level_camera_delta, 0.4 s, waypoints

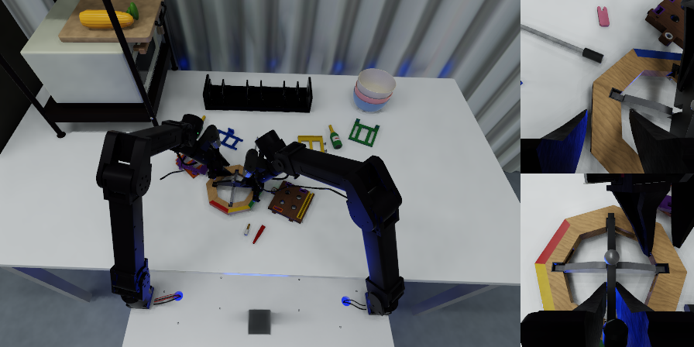R -43 802 501, -63 77 8, 11 -1 99, 8. L -101 820 570, 67 75 2, 23 -18 -96, 43. Camera 853, 1 83 56, 100 -1 0

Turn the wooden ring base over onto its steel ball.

R500500500500500500492 L502506502501499501499
